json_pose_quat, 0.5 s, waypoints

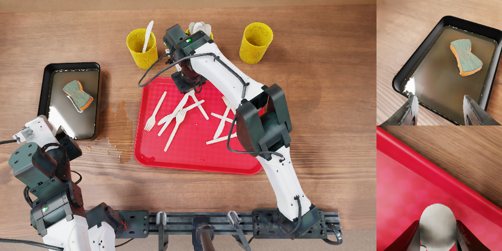R 416 27 40, 6 4 -100, 47 -88 -1, 30. L 232 377 162, 76 40 -52, 47 -88 0, 41. Camera 55 30 790, 29 0 -96, -2 -100 -1
{"right": {"position": [0.416, 0.027, 0.040], "rotation": [0.011, -0.970, -0.241, -0.035], "gripper": 0.030}, "left": {"position": [0.232, 0.377, 0.162], "rotation": [0.121, -0.844, -0.211, -0.477], "gripper": 0.041}}

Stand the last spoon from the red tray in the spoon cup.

{"right": {"position": [0.421, 0.029, 0.080], "rotation": [0.018, -0.967, -0.244, -0.072], "gripper": 0.000}, "left": {"rotation": [0.119, -0.845, -0.212, -0.477]}}
